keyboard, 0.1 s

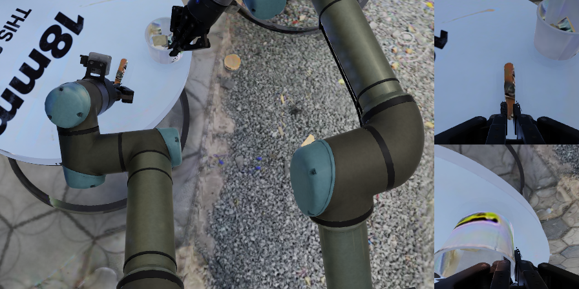R -100 1075 673, -56 75 -35, 55 1 -84, 7. L -238 1104 591, 9 82 57, 98 3 -21, 10. Camera 1655, 0 93 38, 100 0 0

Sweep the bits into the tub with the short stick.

R> a1 f1 x7 L> f1 x10
